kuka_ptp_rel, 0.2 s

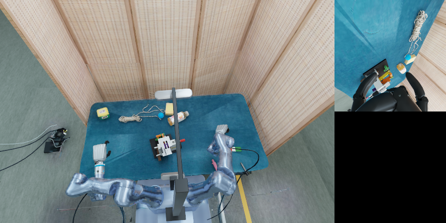R joints 67 -94 -17 -68 -163 -62 130, 459 -419 27, 0 -1 -100, 97 -25 0, 17, tips -29 100 108, -50 113 131, -52 87 95, -55 85 65, -70 83 53. L joints -15 -72 11 -93 74 107 9, 332 409 206, 53 -50 -69, 82 7 57, 50, tips 25 94 124, 45 131 140, 38 76 82, 48 74 63, 62 70 51. Camera -181 36 1406, 54 -2 -84, -6 -100 -1

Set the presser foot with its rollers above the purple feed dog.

R: PTP_REL {A1 -0.02, A2 0.22, A3 -0.21, A4 -0.22, A5 -0.50, A6 0.21, A7 0.35}
R: GRIP(0.0)
L: GRIP(52.6)
